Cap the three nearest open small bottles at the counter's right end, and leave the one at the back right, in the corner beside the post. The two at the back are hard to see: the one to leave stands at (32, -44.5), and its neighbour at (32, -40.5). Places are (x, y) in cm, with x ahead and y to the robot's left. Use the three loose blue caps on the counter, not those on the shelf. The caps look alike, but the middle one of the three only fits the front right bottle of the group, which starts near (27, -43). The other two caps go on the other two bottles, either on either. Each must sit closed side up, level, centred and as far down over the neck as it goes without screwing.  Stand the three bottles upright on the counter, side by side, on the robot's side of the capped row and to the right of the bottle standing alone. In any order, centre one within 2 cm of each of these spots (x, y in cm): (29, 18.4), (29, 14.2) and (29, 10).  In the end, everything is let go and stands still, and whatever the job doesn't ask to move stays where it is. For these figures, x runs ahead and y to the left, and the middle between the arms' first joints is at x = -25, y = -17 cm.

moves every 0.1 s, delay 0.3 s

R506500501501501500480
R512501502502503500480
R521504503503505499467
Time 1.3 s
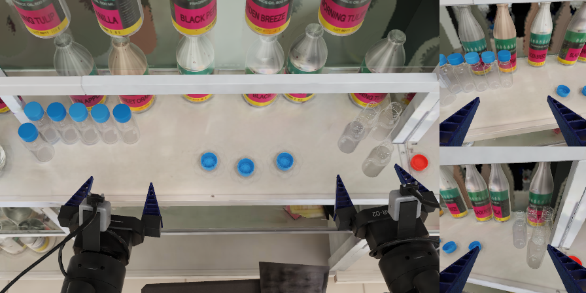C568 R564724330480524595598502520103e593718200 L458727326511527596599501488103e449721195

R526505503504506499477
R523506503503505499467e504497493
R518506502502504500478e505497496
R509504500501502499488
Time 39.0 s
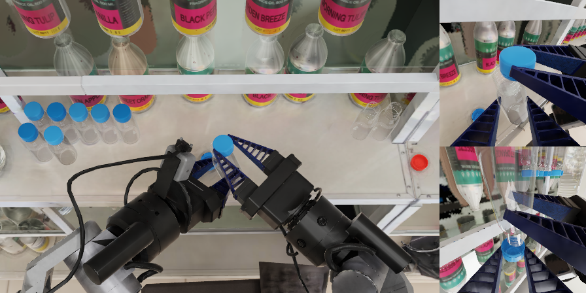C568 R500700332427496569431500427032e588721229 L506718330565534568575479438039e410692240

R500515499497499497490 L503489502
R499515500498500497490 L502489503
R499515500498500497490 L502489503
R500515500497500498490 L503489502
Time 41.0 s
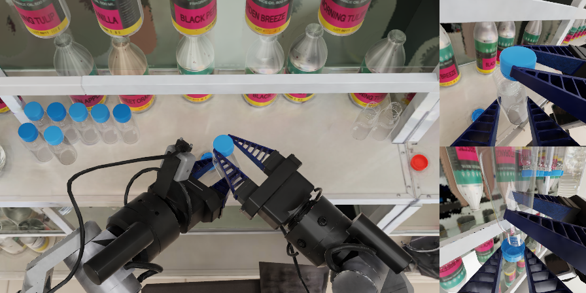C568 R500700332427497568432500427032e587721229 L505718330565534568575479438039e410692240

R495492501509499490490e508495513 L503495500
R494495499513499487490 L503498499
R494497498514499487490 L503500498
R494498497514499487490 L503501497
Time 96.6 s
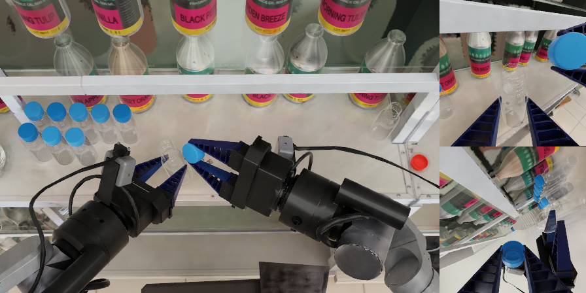C568 R485694328414505550470575441031e591712249 L483715330558531575581479446038e398675231

R482499504486498510490
R492499503494500504490e500495508
R497498501e506495507
hold
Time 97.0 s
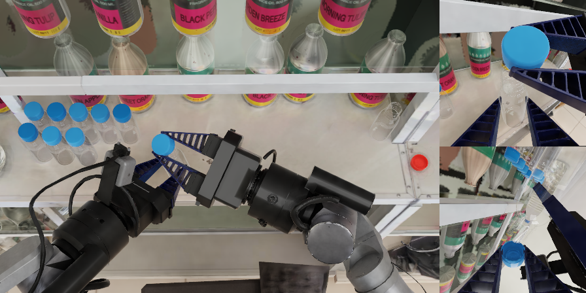C568 R475694331412500547457539419031e580715250 L483715330558531575581479446038e398675231

R499499499
hold
hold
hold
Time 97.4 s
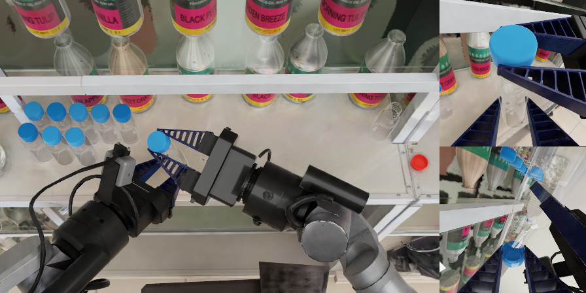C568 R474694331412500547456537418031e581714251 L483715330558531575581479446038e398675231

R500502499
R501504499
R502509499
R503513500e510497502
R503515500e511497502
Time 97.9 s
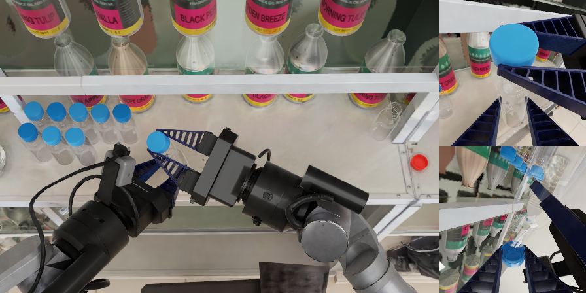C568 R474694331412499547457538418031e581714251 L483715330558531575581479446038e398675231

R501513499
R501507500
R503506503
R503505505495500503490
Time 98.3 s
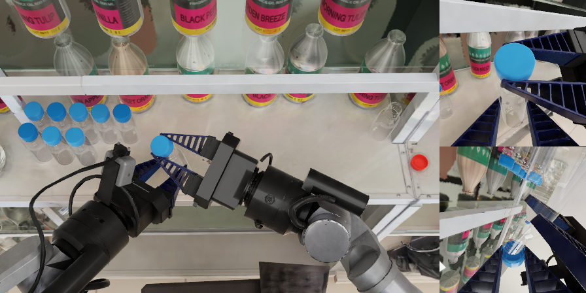C568 R475698331412500547457538419031e583713251 L483715330558531575581479446038e398675231

R504504506490500505490e504497503
R503505504484500507490e506497503
R502504502482500508490
R502504502481500509490
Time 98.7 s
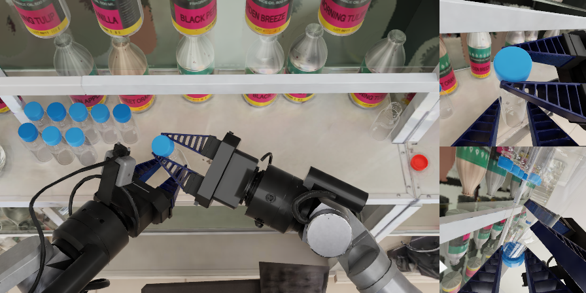C568 R476699332412499547455530416031e583713251 L484715330558531575581479446038e398675231

R502505501482500509490
R502508499488501505490
R501510497494501502490e504501497
R501511496
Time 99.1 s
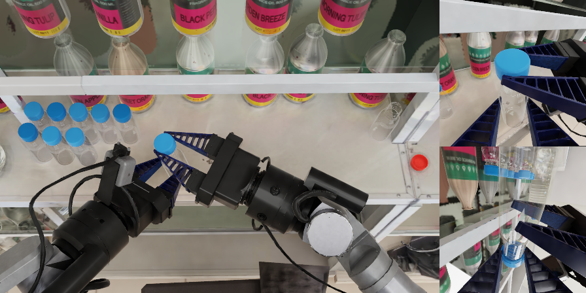C568 R476699332411499546454502411031e585713252 L483715330558531575581479446038e398675231

R501511497
R501509498
R501506498
R501504499
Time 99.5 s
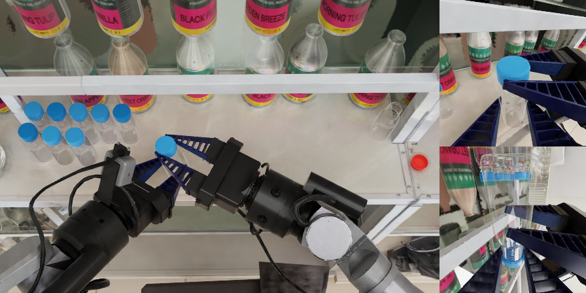C568 R476702332412499547453498412031e585713251 L483715330558531575581479446038e398675231

R500504499
R500504499
R500503499
R500503499
R500503499
R500503499
R500503499
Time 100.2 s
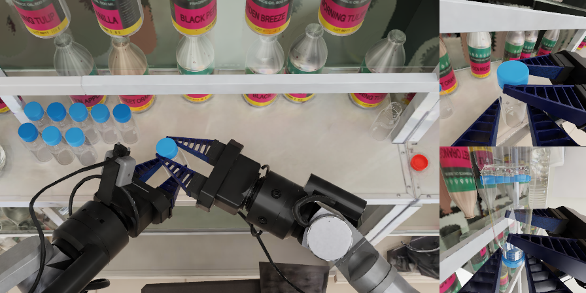C568 R476703332412499547453497412031e585714250 L483715330558531575581479446038e398675231

R500503499
R500503499
R500502499
hold
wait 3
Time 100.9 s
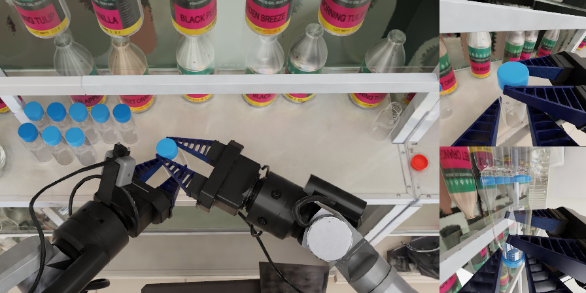C568 R477703332412499547453496412031e585714250 L483715330558531575581479446038e398675231

hold
R500500499500500500516
R500499499500500499516
R505498497500501499514
R507496493
R516494490500500499500 L497501501502497502490
R525495490e528495493 L494503501503495503490
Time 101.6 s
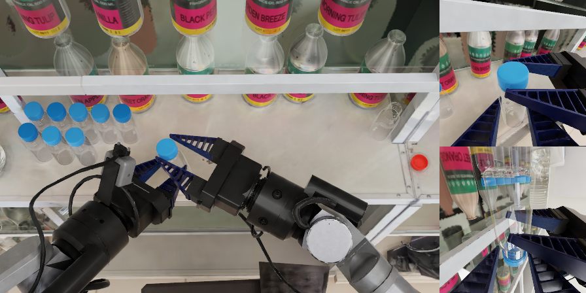C568 R478703331412501548452496412045e588713250 L483715330558531575581479446038e398676230

R531494490 L488509500503490505490
R533494491 L482512502503485508490
R533494494 L479514501503480508490
R531494495 L477515502503478508490
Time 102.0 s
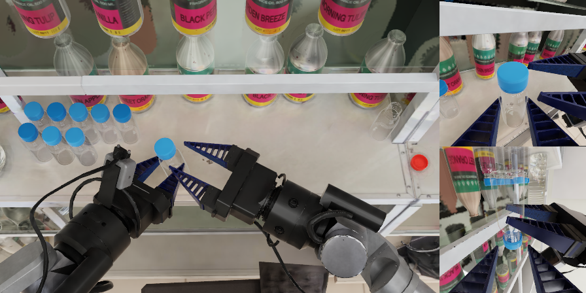C568 R486702326412502547453496412046e596712247 L480716332550531581586486452038e401683228

R524495498 L476518501501476506490
R518496500 L475519502500474505490
R510496501 L478520502499473502490
R504496502 L478521503499473500490
